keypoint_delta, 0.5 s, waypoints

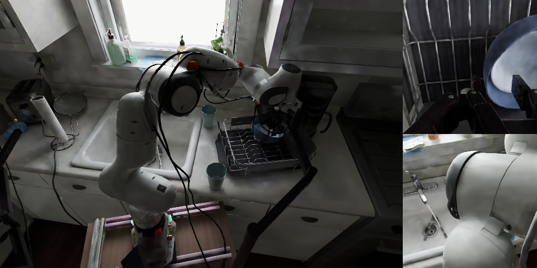R 335 723 721, 6 100 8, -9 -7 99, 40. Camera 1094, 0 72 70, 100 0 0

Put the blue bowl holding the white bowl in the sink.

R521551499481501506489500497
